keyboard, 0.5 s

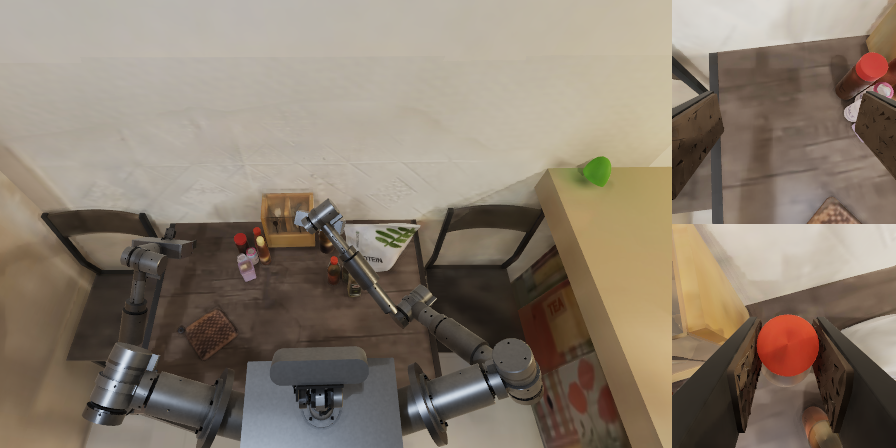R -15 1158 758, 15 80 58, 97 0 -26, 26. L -493 1144 656, 7 80 60, 99 -1 -10, 78. Camera 1397, 1 84 54, 100 -1 0

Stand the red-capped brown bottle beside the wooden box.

R> d3 f1 w70 i1 q22 x26 L> x1
